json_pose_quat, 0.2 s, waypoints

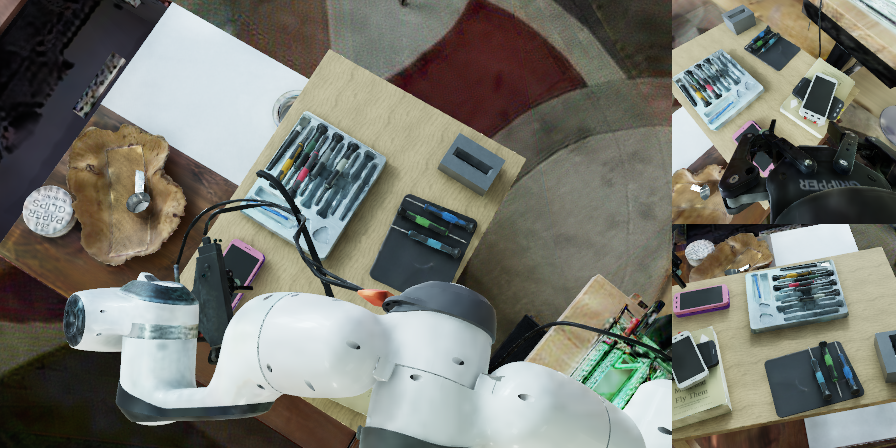R 534 168 351, -38 -50 -78, -80 59 1, 88. Camera 331 192 1643, 16 -17 -97, -74 -68 0
{"arm": {"position": [0.534, 0.168, 0.351], "rotation": [0.296, 0.427, -0.842, 0.145], "gripper": 0.088}}

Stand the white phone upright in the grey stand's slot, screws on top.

{"arm": {"position": [0.506, 0.167, 0.366], "rotation": [0.322, 0.324, -0.882, 0.116]}}
